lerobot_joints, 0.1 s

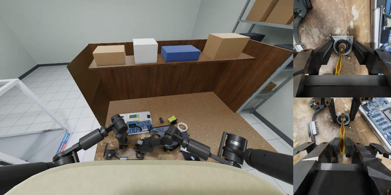R joints -58 91 26 -66 40 47 -20, 421 79 30, 19 57 -80, 95 -31 1, 13. L joints -110 -98 144 -76 -12 94 -135, 455 174 11, -1 -1 -100, 99 -15 0, 49. Torso joints 247. Base. Camera 117 0 833, 73 0 -68, 0 -100 0
{"right_j1.pos": -58.1, "right_j2.pos": 90.7, "right_j3.pos": 25.5, "right_j4.pos": -66.1, "right_j5.pos": 40.0, "right_j6.pos": 47.3, "right_j7.pos": -20.2, "right_grip.pos": 17, "left_j1.pos": -110.2, "left_j2.pos": -97.9, "left_j3.pos": 143.7, "left_j4.pos": -75.6, "left_j5.pos": -12.1, "left_j6.pos": 93.8, "left_j7.pos": -135.3, "left_grip.pos": 63, "t1.pos": 247.1, "forward.pos": 0.0, "left.pos": 0.0, "turn_left.pos": 0.0}

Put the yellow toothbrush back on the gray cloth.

{"right_j1.pos": -58.5, "right_j2.pos": 89.9, "right_j3.pos": 25.9, "right_j4.pos": -66.7, "right_j5.pos": 40.0, "right_j6.pos": 47.4, "right_j7.pos": -20.6, "right_grip.pos": 0, "left_j1.pos": -110.2, "left_j2.pos": -97.9, "left_j3.pos": 143.7, "left_j4.pos": -75.6, "left_j5.pos": -12.1, "left_j6.pos": 93.8, "left_j7.pos": -135.3, "left_grip.pos": 49, "t1.pos": 247.1, "forward.pos": 0.0, "left.pos": 0.0, "turn_left.pos": 0.0}
